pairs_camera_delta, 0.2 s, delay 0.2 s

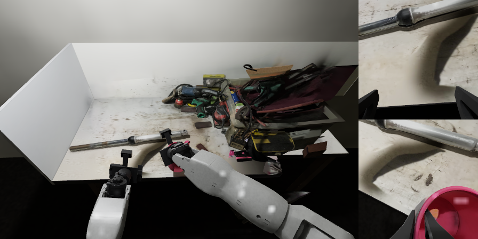R -46 151 794, -28 16 95, 88 -34 32, 11. L -233 219 819, -8 -10 99, 99 10 9, 89. Base. Camera 836, 1 -72 -69

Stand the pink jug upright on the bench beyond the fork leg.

R: position x=+0 y=+0 z=+0 grip=-11 | L: position x=+0 y=+0 z=+0 rotation rx=+0.1 ry=+0.0 rz=+0.0 grip=-1 | base forward=+17 left=+9 turn_left=+0.0
